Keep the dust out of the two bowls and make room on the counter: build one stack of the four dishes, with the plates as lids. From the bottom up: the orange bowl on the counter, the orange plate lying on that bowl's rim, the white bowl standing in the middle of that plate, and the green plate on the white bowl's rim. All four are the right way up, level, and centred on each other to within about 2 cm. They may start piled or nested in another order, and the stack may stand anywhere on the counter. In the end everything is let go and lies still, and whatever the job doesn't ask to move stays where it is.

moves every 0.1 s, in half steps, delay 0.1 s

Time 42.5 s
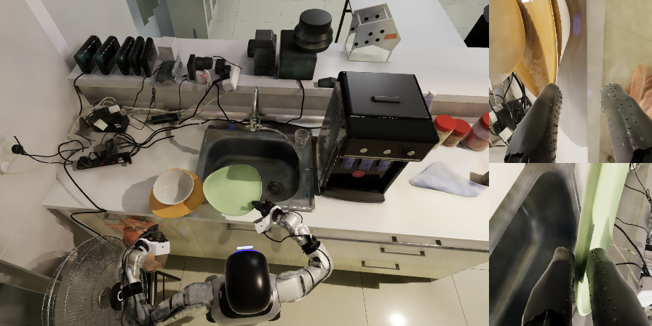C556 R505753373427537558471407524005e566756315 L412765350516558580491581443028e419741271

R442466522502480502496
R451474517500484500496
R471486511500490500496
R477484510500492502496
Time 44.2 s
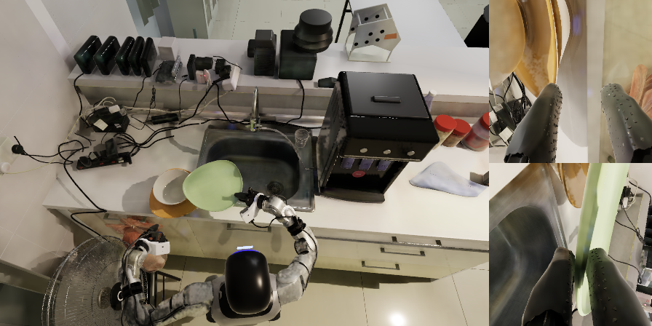C556 R489747378418538544467407519005e555751328 L412765350516558580491581443028e419741271

R496486502
R498492502
R498492502
R500494500
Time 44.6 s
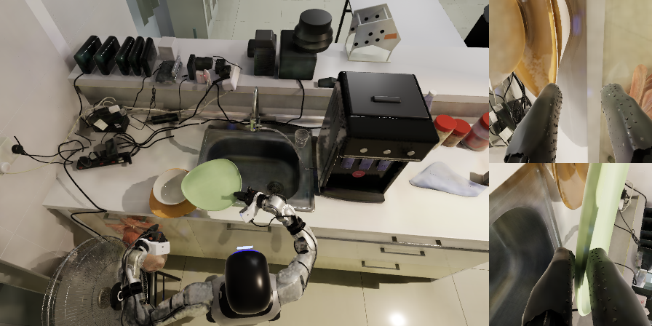C556 R489746378417536543468407517005e555751328 L412765350516558580491581443028e419741271

hold
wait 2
R470498503
R440500506
R446506507
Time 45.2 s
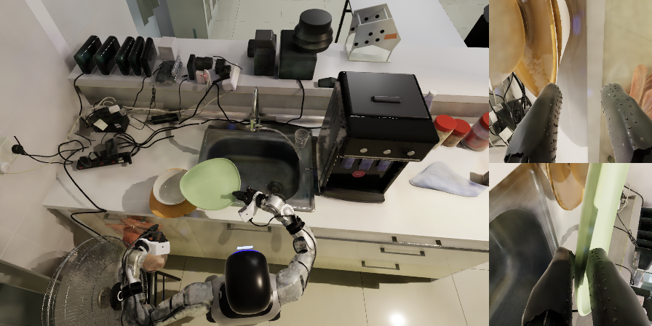C556 R483743377416534542470406516005e552751330 L412765350516558580491581443028e419741271

R449516511500504496496
R441514512500504496496
R421510510
R447512509
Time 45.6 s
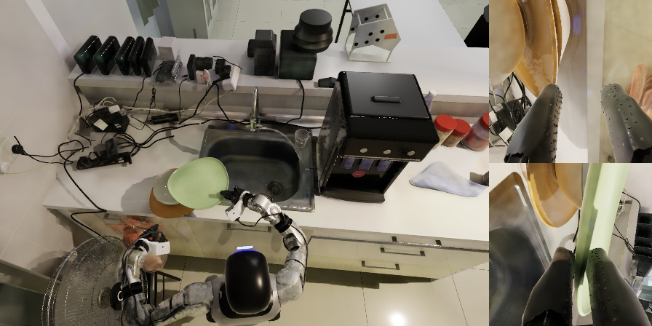C556 R471744378415534541471406516005e543750333 L412765350516558580491581443028e419741271

R451514513501506494496
R441514514502504496496
R423510510
R446512507
